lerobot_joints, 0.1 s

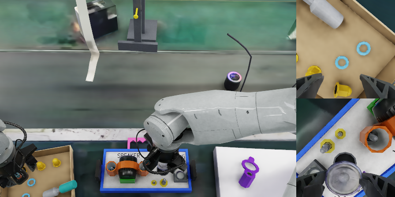R joints 28 -63 -34 -117 32 28 57, 313 -50 81, -1 0 -100, 70 71 -1, 46. L joints 111 64 -64 -122 -14 -23 -18, 274 373 71, 0 1 -100, -73 69 0, 46. Camera 0 11 855, 58 -1 -81, 0 -100 1
{"right_j1.pos": 27.6, "right_j2.pos": -63.3, "right_j3.pos": -33.7, "right_j4.pos": -117.3, "right_j5.pos": 32.5, "right_j6.pos": 27.5, "right_j7.pos": 56.9, "right_grip.pos": 58, "left_j1.pos": 110.9, "left_j2.pos": 64.3, "left_j3.pos": -64.5, "left_j4.pos": -121.6, "left_j5.pos": -13.6, "left_j6.pos": -23.1, "left_j7.pos": -18.0, "left_grip.pos": 59}

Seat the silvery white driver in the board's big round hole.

{"right_j1.pos": 26.0, "right_j2.pos": -63.7, "right_j3.pos": -34.5, "right_j4.pos": -116.9, "right_j5.pos": 31.7, "right_j6.pos": 27.7, "right_j7.pos": 55.4, "right_grip.pos": 53, "left_j1.pos": 110.9, "left_j2.pos": 64.3, "left_j3.pos": -64.5, "left_j4.pos": -121.6, "left_j5.pos": -13.6, "left_j6.pos": -23.1, "left_j7.pos": -18.0, "left_grip.pos": 58}
